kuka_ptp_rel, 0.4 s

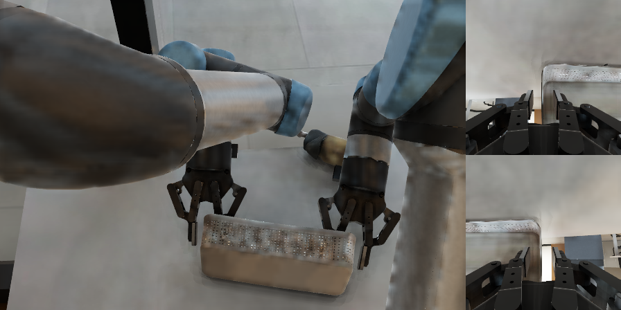R joints -193 -46 93 -73 -86 2, 411 -191 50, -86 26 -45, -29 -96 0, 29. L joints -210 -43 81 -78 -109 -15, 461 41 52, -79 9 -60, -12 -99 0, 27. Camera 52 16 746, 64 -3 -77, -5 -100 0

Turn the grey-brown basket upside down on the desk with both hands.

R: PTP_REL {A1 -2.54, A2 -3.74, A3 -4.05, A4 4.28, A5 2.87, A6 5.40}
R: GRIP(82.7)
L: PTP_REL {A1 2.72, A2 -1.98, A3 -5.54, A4 4.00, A5 -1.89, A6 -6.66}
L: GRIP(83.2)
